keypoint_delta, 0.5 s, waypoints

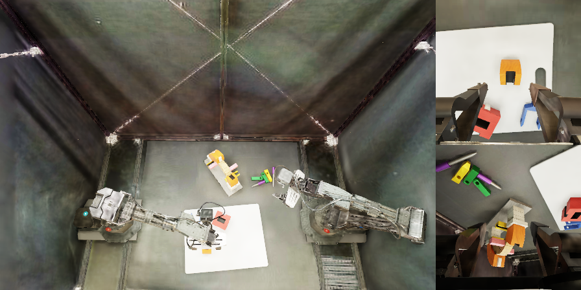R 253 1066 313, -54 81 25, -43 0 -90, 56. L -45 1118 90, 0 100 -5, -100 0 -1, 56. Camera 1247, 0 90 44, 100 0 0

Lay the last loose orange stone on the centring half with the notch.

R498504501505504502501503494 L498530491493500511502501508
